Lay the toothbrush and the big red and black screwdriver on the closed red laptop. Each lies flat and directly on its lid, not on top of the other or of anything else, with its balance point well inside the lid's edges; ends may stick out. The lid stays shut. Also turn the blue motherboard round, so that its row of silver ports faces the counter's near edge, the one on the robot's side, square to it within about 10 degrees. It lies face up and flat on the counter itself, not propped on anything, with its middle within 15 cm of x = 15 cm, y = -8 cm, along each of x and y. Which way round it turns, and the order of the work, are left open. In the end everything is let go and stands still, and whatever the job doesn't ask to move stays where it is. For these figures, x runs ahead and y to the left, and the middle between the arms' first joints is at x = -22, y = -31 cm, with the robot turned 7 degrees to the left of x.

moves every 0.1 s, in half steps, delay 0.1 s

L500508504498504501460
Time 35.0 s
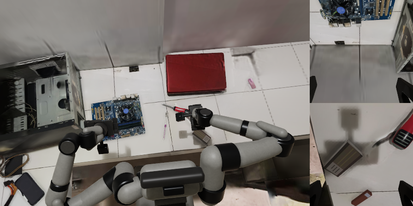C567 R550782340502600501493499600089e607693291 L439732325492581558401497490089e409727234

L498512510496508500460
L502528519492522502461
L500538529490530502482
L500546533487534501500
L501544535487534501500
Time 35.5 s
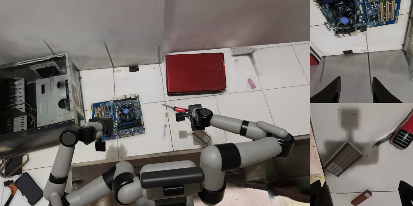C567 R550782340502600501493499600089e607693291 L439741329499586552400494507035e406724240

L501542535486534504500
L501540535486536504500
L504540533489536505500
L507540530489536505500
L508540527489536505500
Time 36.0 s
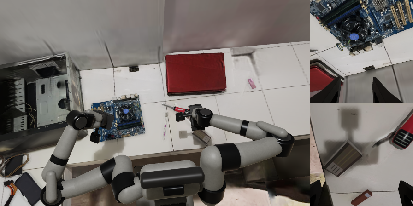C567 R550782340502600501493499600089e607693291 L439756337511592537408495538035e402717252

L510540526490536507500
L511544519489538510500
L510552513486538509500
L511558506485536509500
L507558506487534510500
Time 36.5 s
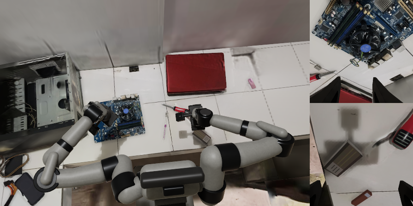C567 R550782340502600501493499600089e607693291 L442768342514596523426495567035e402702265

L511556504488534512500
L508542507492536515500
L512538512493538514500e581388603
L505550497488534517500e585424597
L505532497492520511500
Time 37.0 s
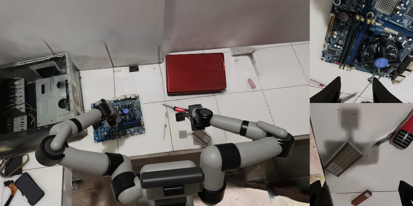C567 R550782340502600501493499600089e607693291 L445782343510599511451495587035e413679285

L505530497493516508500
L510530502495520504500
L512530501494522507500
L504520500496514506500
L505516502497510504500
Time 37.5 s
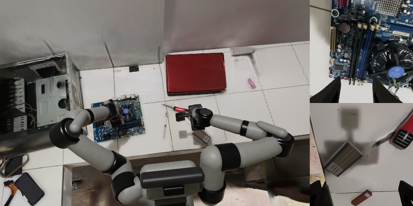C567 R550782340502600501493499600089e607693291 L446790342504600504466497594035e424674297

L506514504496510502500
L506512504496510502500e527498525
L503510501497508504500
L503510501496506502500
L505512502498508501500
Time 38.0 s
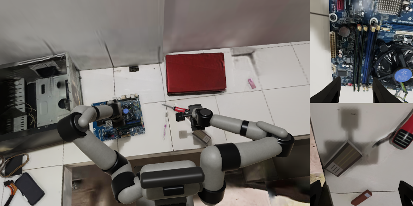C567 R550782340502600501493499600089e607693291 L447794342501600502475499597035e430674302

L504510503499506503500e507508510
L504508503498504501500e501510506
L503504505
L501500506
L502498504
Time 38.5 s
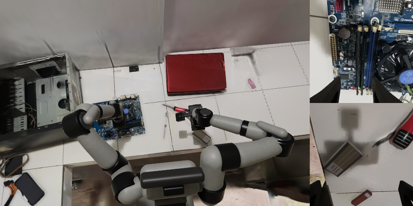C567 R550782340502600501493499600089e607693291 L448796342499600500479500598035e432675305

L502498504
L502498504
L502498504
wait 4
L501508502
L501514502
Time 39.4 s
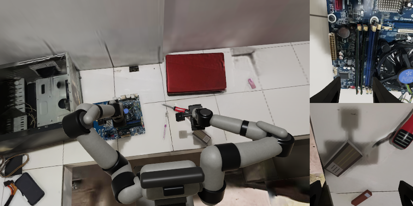C567 R550782340502600501493499600089e607693291 L448796342500600500479500598035e432676305

L502534499e471542498
L503548501e464558499
L498560496
L496560497
L499538503
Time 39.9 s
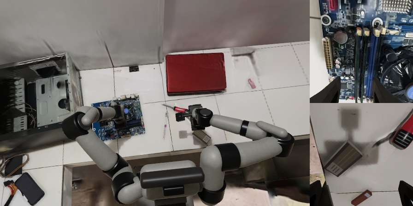C567 R550782340502600501493499600089e607693291 L448805342500600499479501598035e428685306

L501532502e490534502
L500534504e489536501
L497536504
L496528500
L497522504
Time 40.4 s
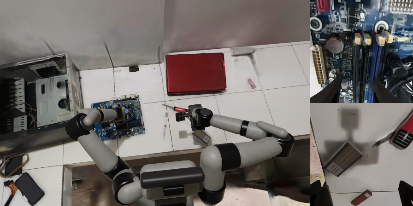C567 R550782340502600501493499600089e607693291 L448814342501600499479502598035e427693308

L497520504
L497518504
L500514504
L501512506
L503512505
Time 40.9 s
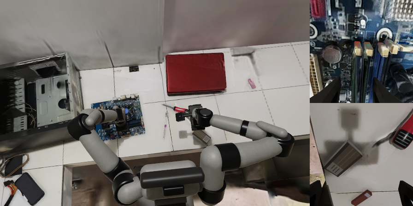C567 R550782340502600501493499600089e607693291 L448818342500600498479502598035e428697308

L503514505
L502512504
L502506504
L501502506
L501502506
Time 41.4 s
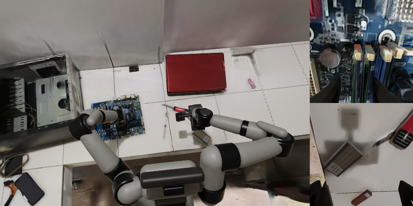C567 R550782340502600501493499600089e607693291 L448820342500600498479502598035e428698309

L501502506
L502502504
hold
hold
hold
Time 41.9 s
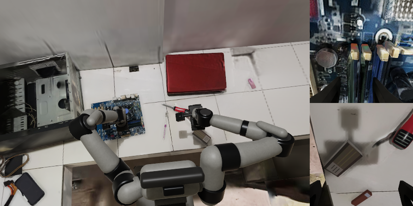C567 R550782340502600501493499600089e607693291 L448820343500600499479501598035e428698309

hold
L500500500500500500465
L500500500500500500465
L500500500500500500480
L500500500500500500488
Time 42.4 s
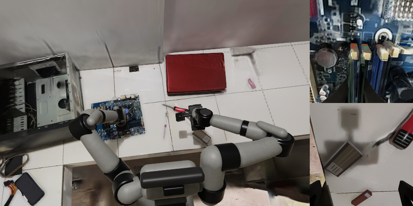C567 R550782340502600501493499600089e607693291 L448820343500600500479500598014e428698309

L500500500500500500488
L500500500500500500488
L500494500
L500488500
L498472501
L500456500
L509454509500492500490
L511454524503482501490
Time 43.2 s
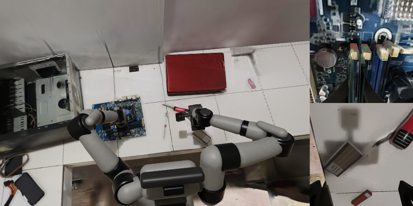C567 R550782340502600501493499600089e607693291 L449817340501600497479503598013e428696308

L523464536505474502490
L536476539507466501490
L537486540505462502490
L532490540504462503490
L527492538504462503490e504524505
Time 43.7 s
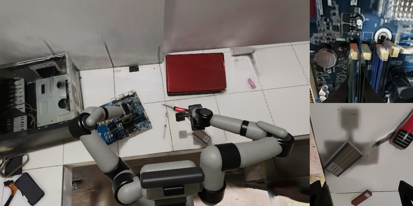C567 R550782340502600501493499600089e607693291 L457813344501600497457503590013e429696309

L525490539505460502490e503524501
L518490538505460502490
L509490538504460503490
L508488540505462502490
L507486539504462500490
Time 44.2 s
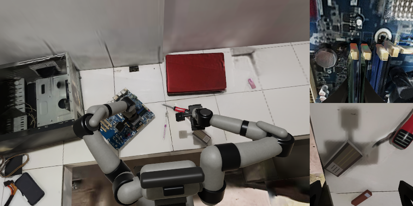C567 R550782340502600501493499600089e607693291 L464813350500600498425502567013e431702311

L503486539503460501490
L500488538504460503490
L500486538504462503490
L500486538504462503490
L494486540505462502490
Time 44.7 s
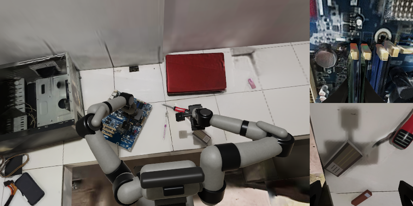C567 R550782340502600501493499600089e607693291 L465813356500600497407501537013e433704312

L490490540505460502490
L486490537503460501490
L488490536503460501490
L487490539504460503490
L484490536502460504490
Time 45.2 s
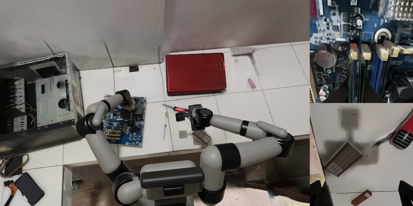C567 R550782340502600501493499600089e607693291 L465813362500600498400500502014e433704312

L481490535501460502490
L481490535501460502490
L480490533501460502490
L479490530503460501490
L474490530503460501490
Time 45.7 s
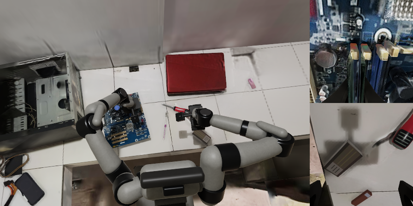C567 R550782340502600501493499600089e607693291 L462813367500600498405500467014e432705312

L473488528503460501490
L471488527503458501490
L469488523503458501490
L467488520501460502490
L470488516501460502490
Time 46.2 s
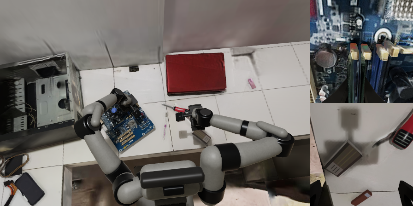C567 R550782340502600501493499600089e607693291 L456813371500600499423499437014e431705311

L470490512501460502490
L471490509502460499490
L472490506502460499490
L471490505500458500490
L470490501500458500490
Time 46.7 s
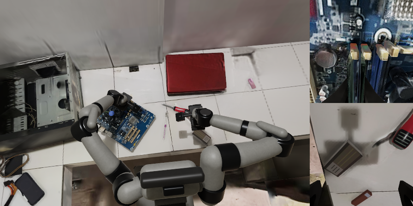C567 R550782340502600501493499600089e607693291 L450813373499600500447499415014e428705309

L472490502502460499490
L475488498502460499490
L478486499502460499490
L478486499503462496490
L478486501504462498490e496486495
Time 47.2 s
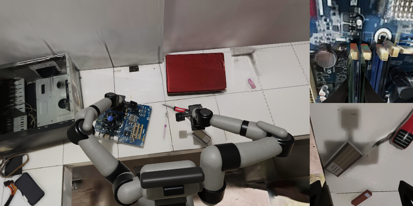C567 R550782340502600501493499600089e607693291 L442813370498600498484498401014e425705306

L480492500504464498490e500486500
L483494501504470500490
L490500507504480500490
L496508511504490500490
L500512509504494498490
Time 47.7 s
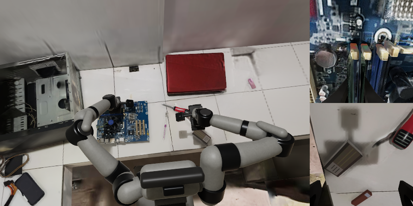C567 R550782340502600501493499600089e607693291 L438815368499600498509498400014e424705305

L495506513504496500490
L500500515
L500500515
L500500515
L500500515
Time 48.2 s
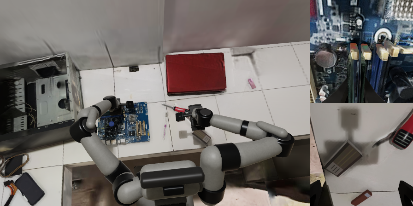C567 R550782340502600501493499600089e607693291 L437819367499600497511497401014e427705308

L499500516
L498498514
L499496512
L498496510
L498498510
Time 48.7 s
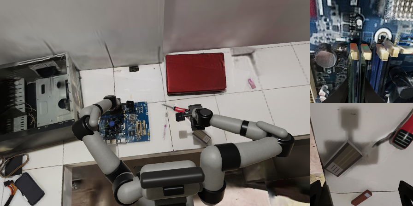C567 R550782340502600501493499600089e607693291 L438820368499600497511497401014e429705310

L498496510
L498496510
L499496512
L498496510
L500496509
L500498509
L499498507
L499498507
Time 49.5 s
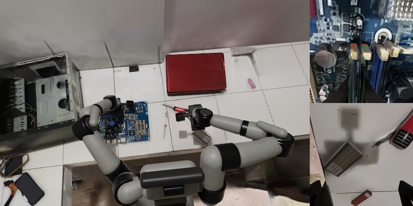C567 R550782340502600501493499600089e607693291 L438820368499600498511498401013e429705310

L500498504
L500498504
L500498504
R496504500502494499460 L500498504502500499524
R491508500503490496460 L500498504502500499524
R477516498506478493466 L498498501500500500519
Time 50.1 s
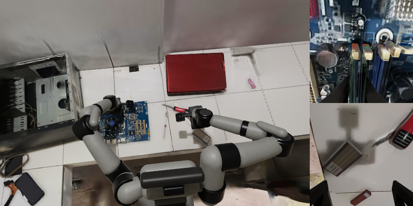C567 R550783340502600502491498600064e607694291 L437820369500600500511500401025e429704310

R468520502507468492487 L499500494
R461522501509464491500e473496532 L501490493
R462522504511462490500e469492537 L502478495
R459516512514462491500 L500454496
R459512517514464491500 L499436494e473460475
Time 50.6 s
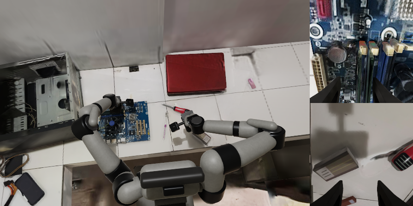C567 R543790336508599506466497594039e603695297 L438817370500600501511501401035e429703310

R474512506508476494500 L497450495e476476476
R473512504506476495500 L495450498
R472518506509470491500 L493440490
R476516500506476493500 L494454492
R471514500506474493500 L483452501
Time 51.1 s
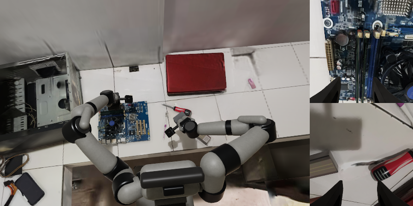C567 R536794339511598519443491581039e597696303 L438803370500600500511500401035e425694305

R468518506511466490500 L480452490e478478473
R460526499510460489500 L474450488e474478468
R458524500510462489500 L472444497
R460522503511462490500 L474450497
R459522502511460490500 L475456494
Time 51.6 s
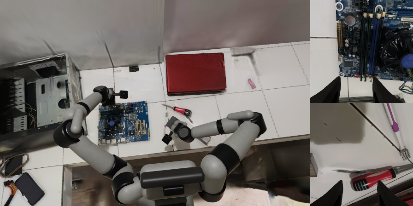C567 R528799338512595529422491561039e590699310 L433790371500600501512501401035e421687299

R461524503510462489500e453502531 L489476492
R458522504511462490500e452504529 L499494494
R469510505506476495500 L504506489
R475508503506480495500 L504506489
R478512506508478494500 L504506489
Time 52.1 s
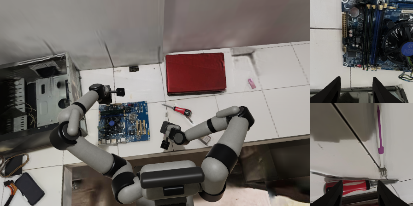C567 R519805338510592538406495535039e580701316 L429783371499600502512502401035e420683297

R474514501506476495500 L502506490e493510494
R481508502505484496500 L501504493e493510494
R486506502503486496500e496512502 L500504496
R488506503504486498500e502512499
R494508501503492496500
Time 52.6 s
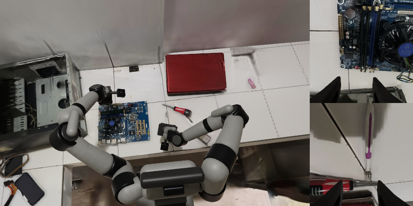C567 R514807339505589544402497518039e575702319 L430784370500600500511501401035e419684296

R497510499503492496500
R492510497503490496500
R490510498503490496500
R490508498501492497500e502516499
R495506498e507514497
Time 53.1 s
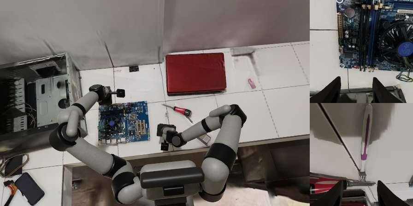C567 R512809339504588547401499510040e574704319 L430784370499600500511500401035e419685296

R502504499
R504502500
hold
hold
hold
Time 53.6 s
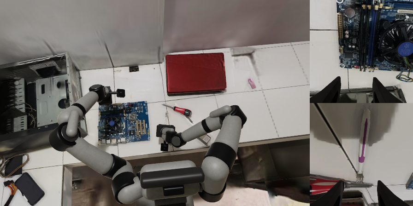C567 R512810338504588547400500509040e575705319 L430784370499600500511500401035e419685296

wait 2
R500508504
R502516508
R500530513500504500500
R493536514501506502500
R490534511
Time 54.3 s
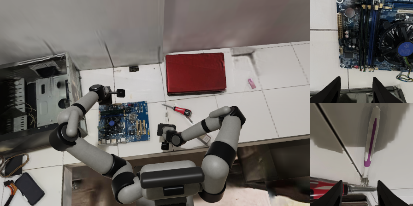C567 R514814341507588547401502512040e574708319 L430784370499600500511500401035e419685296

R491522504
R489516505499502503500e503524496
R489516505e503524496
R497518504
R505516502499502498500
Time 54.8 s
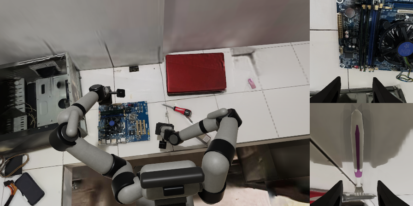C567 R511819344507588547401500514040e573714319 L430784370499600500511500401035e419685296

R497512504
R495510503
R493508503
R492510502501502502500
R492508502
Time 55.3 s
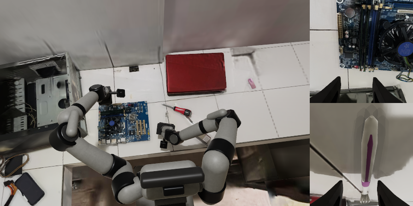C567 R513822344509588547401502516040e573716319 L430784370499600500511500401035e419685296

R491504500
R492498502
R494498501
R494498501
R492498502
R494498501
hold
